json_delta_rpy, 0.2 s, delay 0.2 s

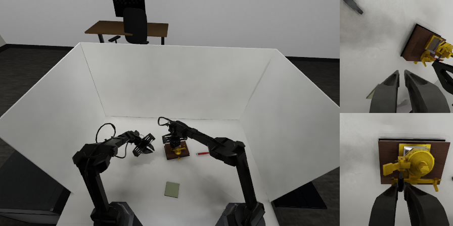R 403 13 105, 2 1 -100, 21 -98 -1, 10. L 362 147 120, 9 -52 -85, 53 -70 48, 7. Camera -114 69 943, 70 -3 -72, -1 -100 3

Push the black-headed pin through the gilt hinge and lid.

{"right": {"grip": 0.11}, "left": {"position": {"x": 9.7, "y": -9.9, "z": -7.0}, "rotation": {"roll": -3.2, "pitch": 4.2, "yaw": 5.8}, "grip": 0.00}}
